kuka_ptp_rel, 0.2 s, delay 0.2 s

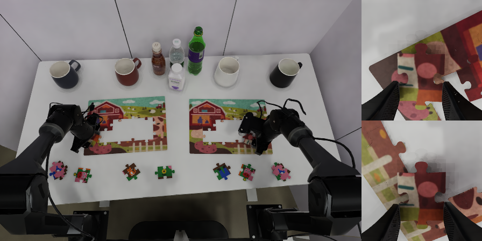R joints 0 91 -49 0 50 -63, 268 -293 36, 4 4 -100, 90 -44 2, 43. L joints 0 93 -56 1 55 -69, 287 306 36, 1 1 -100, 91 -41 1, 43. Camera 11 -3 848, 39 -2 -92, -3 -100 1

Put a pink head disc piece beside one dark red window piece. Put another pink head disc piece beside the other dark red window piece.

R: PTP_REL {A1 4.05, A2 6.39, A3 -7.54, A4 -0.06, A5 2.07, A6 -3.67}
R: GRIP(32.0)
L: PTP_REL {A1 -4.68, A2 6.33, A3 -7.87, A4 -0.45, A5 2.43, A6 -12.42}
L: GRIP(32.3)
